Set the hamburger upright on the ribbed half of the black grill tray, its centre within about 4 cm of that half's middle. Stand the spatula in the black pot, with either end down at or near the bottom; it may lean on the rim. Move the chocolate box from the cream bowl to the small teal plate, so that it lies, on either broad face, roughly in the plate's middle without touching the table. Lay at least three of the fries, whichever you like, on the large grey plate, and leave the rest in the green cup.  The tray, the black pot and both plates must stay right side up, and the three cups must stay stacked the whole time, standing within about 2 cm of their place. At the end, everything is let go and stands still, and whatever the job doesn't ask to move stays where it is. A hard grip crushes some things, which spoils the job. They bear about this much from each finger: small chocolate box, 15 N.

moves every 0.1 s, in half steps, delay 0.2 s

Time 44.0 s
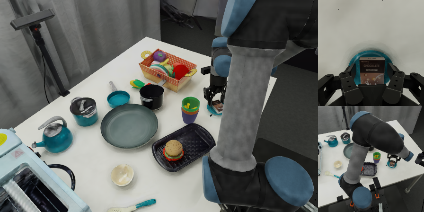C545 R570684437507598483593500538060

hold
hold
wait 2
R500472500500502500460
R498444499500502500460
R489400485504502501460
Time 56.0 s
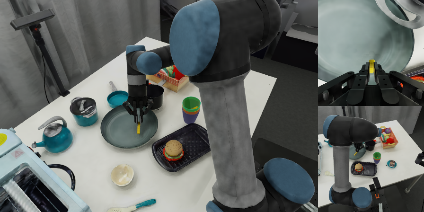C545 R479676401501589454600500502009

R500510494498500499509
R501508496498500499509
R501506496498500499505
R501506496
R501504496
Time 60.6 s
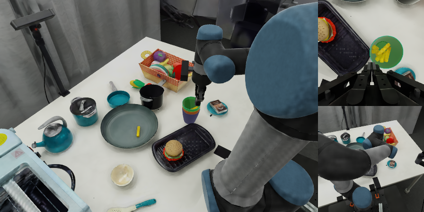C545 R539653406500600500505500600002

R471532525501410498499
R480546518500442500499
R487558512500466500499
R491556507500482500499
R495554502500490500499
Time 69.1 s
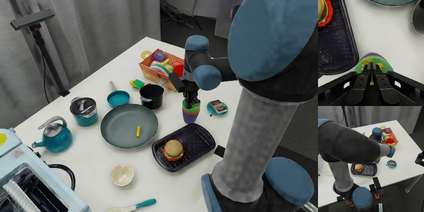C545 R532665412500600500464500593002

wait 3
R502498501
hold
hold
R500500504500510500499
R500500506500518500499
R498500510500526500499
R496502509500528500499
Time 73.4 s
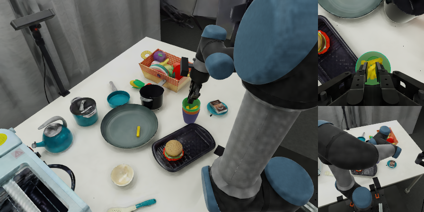C545 R533656414482598498507504600017

R500494504
R500496504
hold
hold
hold
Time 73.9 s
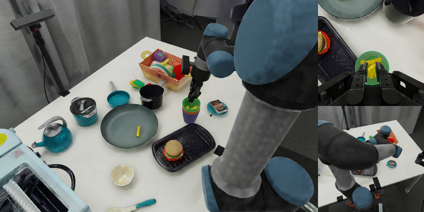C545 R534655415481598498507504600017

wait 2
R499502497500486500500
R499502497500470500500
R500504496502438501500
R500504494502412501500
R501504492502388501500
R501504492502374501500
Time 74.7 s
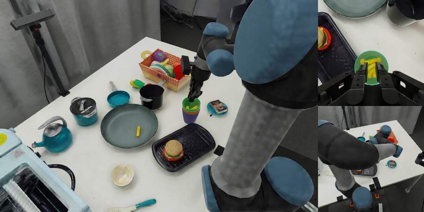C545 R534655415482598496495503600017

R501504492499366502500
R501504492499364502500
R501504492499376502500
R501504492499388502500
R500504494499412502500
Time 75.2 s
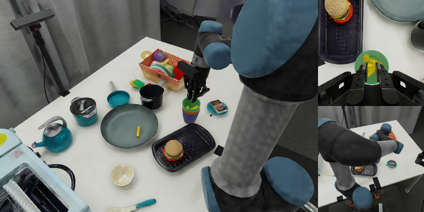C545 R534655414487598487436502577017

R500504496500434500500
R500502496500458500500
R499502497500474500500
R499502497500486500500
R499502497498492499500
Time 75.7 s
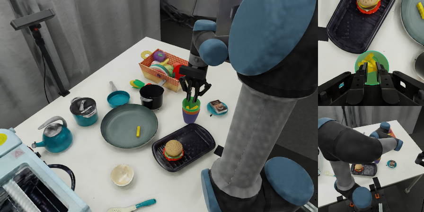C545 R535655413493598483410501543017

hold
hold
hold
hold
hold
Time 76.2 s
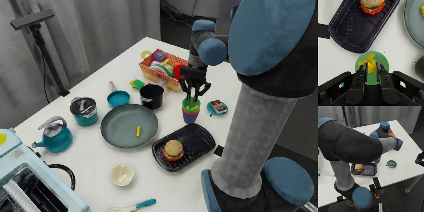C545 R535655413494598482408502539017

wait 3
R498522499489506500500
R495546496477508498500
R495560492477508498500
R495566490482506497500
R496560488490504498500
R496552488494502500500
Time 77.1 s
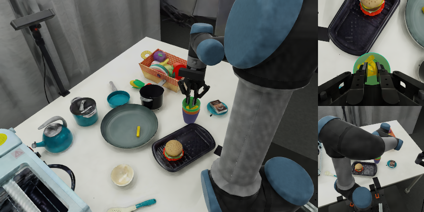C545 R534660413495597475409505540017

R498538489
R497526490
R498516493500502500496
R498512493
R498510493
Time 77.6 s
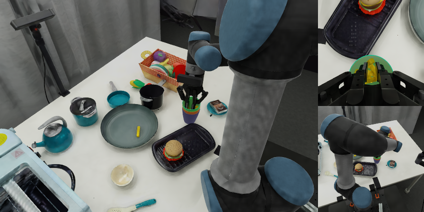C545 R534667411495596472409507541017

R498510493
R500508496
R500506496
R500506496498500499488
R500504496498500499488
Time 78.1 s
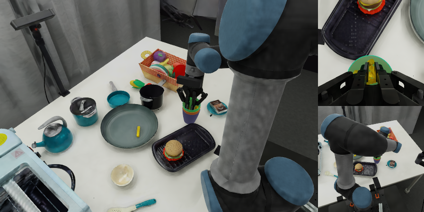C545 R533668411495596473409507542013

R500504496498500499488
R501504498
R501502498500500500489
R501502498500500500489
R503484503500500500489
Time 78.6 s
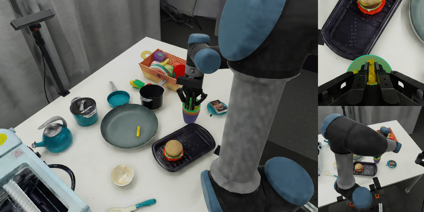C545 R533668411495596472409507542011

R503466508
R504448512
R505434515
R507418515511500498491
R507406515523498496491
R505392515536498495491
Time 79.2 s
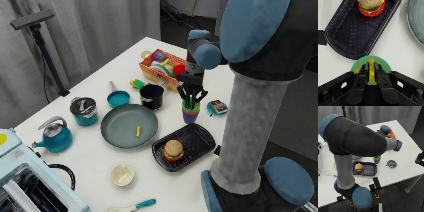C545 R533664411495596472409507542009

R501380513546498492491
R496390511546498492491
R492404510541498492491
R493432506530500494491
R497456503519500496491
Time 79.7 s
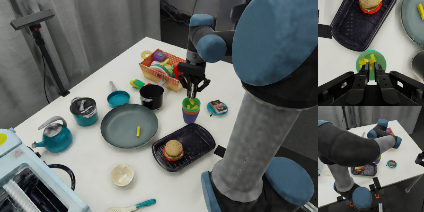C545 R534649414498599489409503542009

R499476502510500497491
R500486500
R500492500
R500494500
R500496500
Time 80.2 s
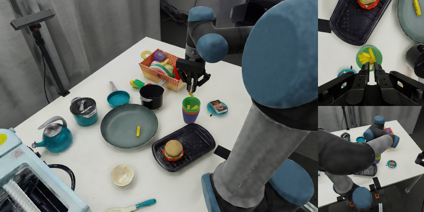C545 R533642414500600499409501541009

hold
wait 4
R474490496507496498491
R446480495513492499491
R398482487524486494491
R355488481531480492491
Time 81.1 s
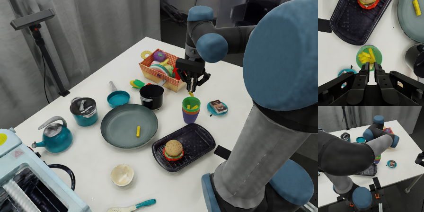C545 R532641414501600500409501541009

R325516476536476490491
R307542472538476491491
R306574469536476490491
R309598468533478491491
R314618466531480492491
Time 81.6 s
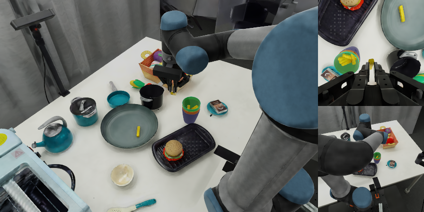C545 R511641412504599516405499532009

R320632466528482494491
R332638468529480492491
R342640472531480492491
R377628479531480492491
R411616486531480492491
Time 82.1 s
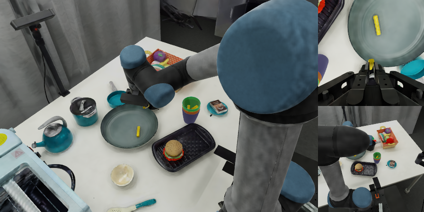C545 R483658408506595532402499521009

R446594490522484493491
R471576493515490495491
R487554495508494497491
R495538496
R501524498501498498514
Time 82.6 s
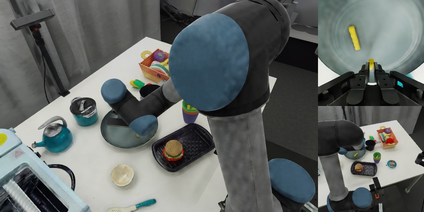C545 R470674406505589545401500512009

R501516496500500500508
R503512497500500500508
R503510497500500500508
R503508497500500500506
R503506497
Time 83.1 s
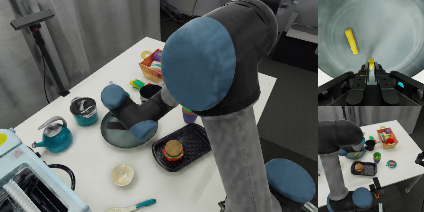C545 R470677406505589546401500511015

R503504499
hold
hold
hold
hold
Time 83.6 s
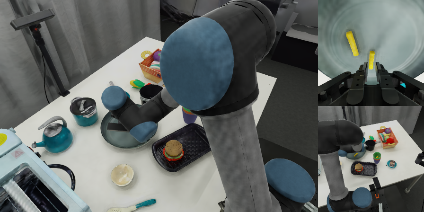C545 R470678405505589546401500511017

hold
R507476505496498499500
R516456508492496499500
R553430522481488499500
R589410536470482499500
R623400549466478500500
R647396558464476499500
R664400563462476498500
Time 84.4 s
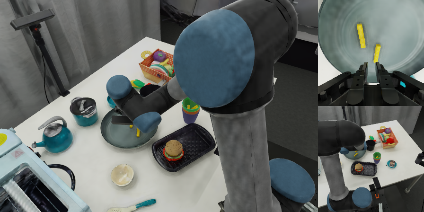C545 R475671407504592540400502507017

R674404566461474500500
R682416567460474500500
R686426569457474501500
R676442565460474500500
R666454563463476501500
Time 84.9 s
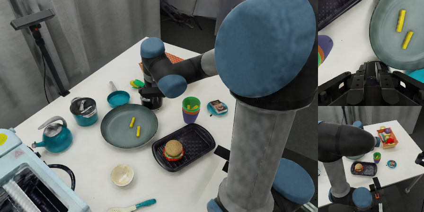C545 R500658417502598520400503493017

R635468551470480501500
R608478543476486502500
R570484529485490501500
R544490519491494501500
R524492511
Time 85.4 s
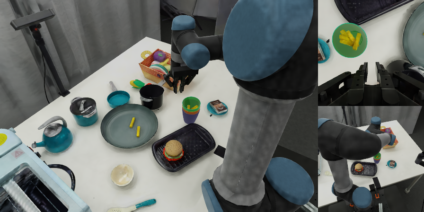C545 R522652425500600502402501481017

R512494509
R506496507
R502496505
R500496504
hold
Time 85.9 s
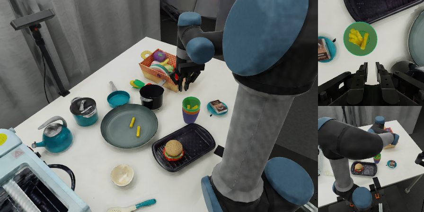C545 R526651426500600499402500479017

hold
hold
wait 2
R511508483508500501500
R524516466516500504500
R540524445526500506500
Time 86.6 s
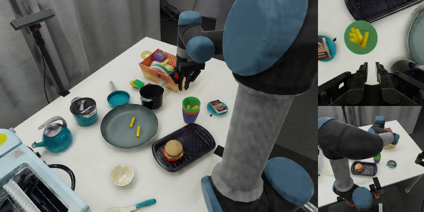C545 R527651427500600499402500479017

R550528429534500506500
R550526431534500506500
R543524437529500507500
R530516454522500504500
R520510469514500503500
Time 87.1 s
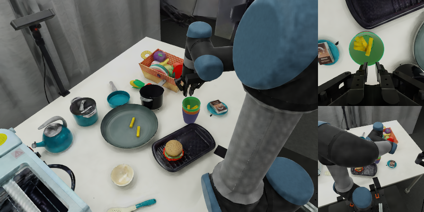C545 R532654420497599512402500479017

R511506483508500501500
R506504489
R503502493
R502502494
R501502496
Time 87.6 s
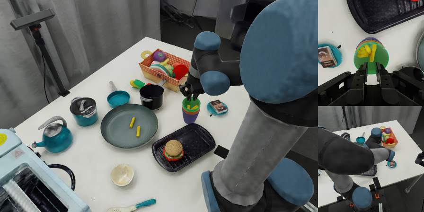C545 R535655416496598519402500479017

hold
hold
hold
hold
R498524506497502501500
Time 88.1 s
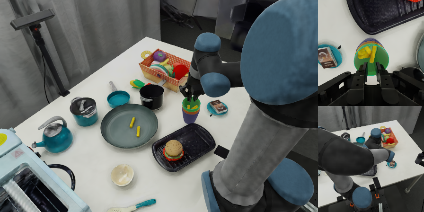C545 R535656415496598520402500479017

R498550512496504505500
R496568516497504503500
R496578516
R495574513
R496564511
R497546507
R496530505
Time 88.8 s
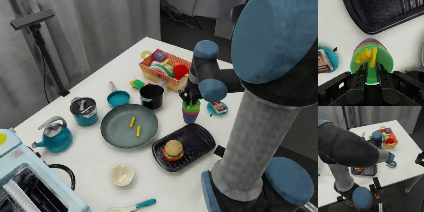C545 R535665417495598519402499481017

R497520501499500502495
R497514501499500502495
R497512501499500502495
R497512501
R498510499
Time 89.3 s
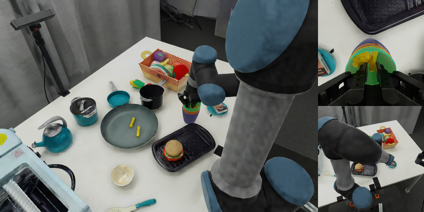C545 R535669418495598519402498481016

R498508499
R498506499500500500488
R498506499498500499488
R498504499498500499488
R498504499
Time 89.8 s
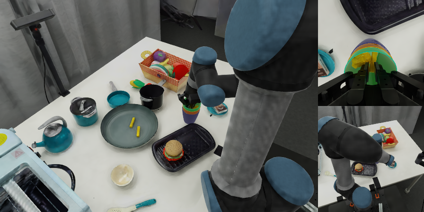C545 R535670418494598519402498481012

R498502499500500500491
R498502499500500500490
R500480496500500500490
R501458492
R502434488
R502416488498500499490
R500390489484500496490
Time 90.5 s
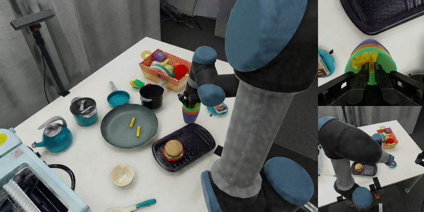C545 R535669418495598518402498481010

R498370489471500491490
R492372488466500489490
R489380485466500489490
R488410487475500493490
R491440490485500494490
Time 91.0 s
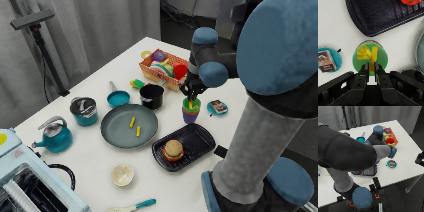C545 R535654416497600508402499481010

R493462495493500497490
R496478499
R497486501
R497490501
R499492502
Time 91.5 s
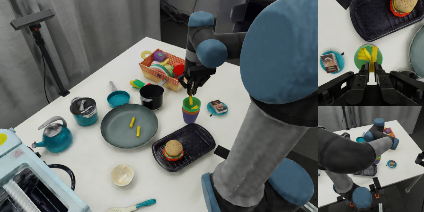C545 R534646414500600499402500482010

R499494502
hold
hold
hold
hold
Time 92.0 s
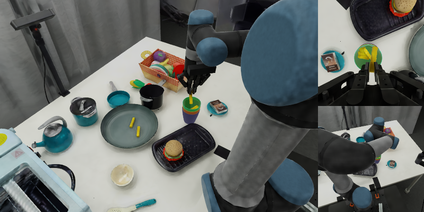C545 R533645414500600499402500481010

hold
R472502500497506501491
R444500500496514500491
R394510498490528503491
R351518497486540503491
R322536496482550502491
R305554494481554504491
R302576493480554501491
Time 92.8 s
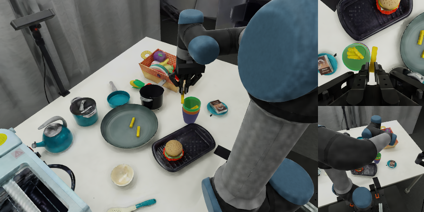C545 R523645415499600497400499491010

R302594493482554502491
R306608493482552502491
R308618493482550502491
R317620492482550502491
R325620493482552502491
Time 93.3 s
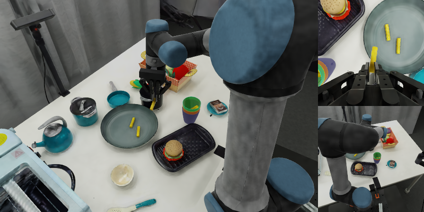C545 R493656414496599488402498519010

R353608493484548502491
R380594495486542503491
R418578497489530502491
R448566497493520502491
R471548498496510500491
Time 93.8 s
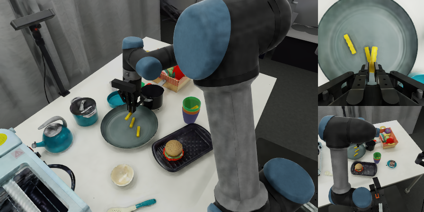C545 R469672414491598482410499543010

R485534499
R493520497498502499527
R496514499498502499527
R498508499498500499527
R498506499498500499527
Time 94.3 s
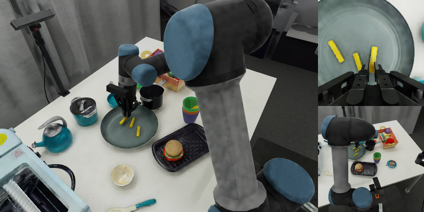C545 R464679413489597480413500549010

R498504499500500500522
R499504497500500500507
hold
hold
hold
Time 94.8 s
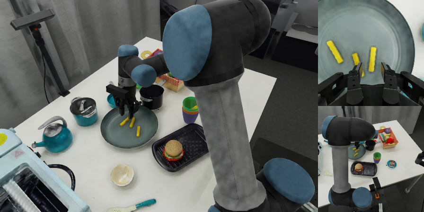C545 R464679413489597480413500549036

hold
R506482483498504499526
R512464468497506501526
R526454420497516503526
R538448378496524505526
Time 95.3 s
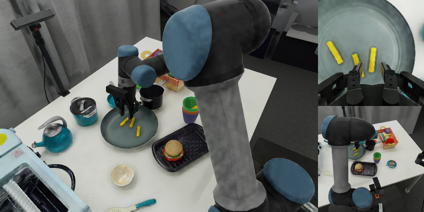C545 R464679413489597480413500549036

R550450339495532507517
R558452314495538509500
R562458299492544510500
R564462293492546510500
R565470289491550512500
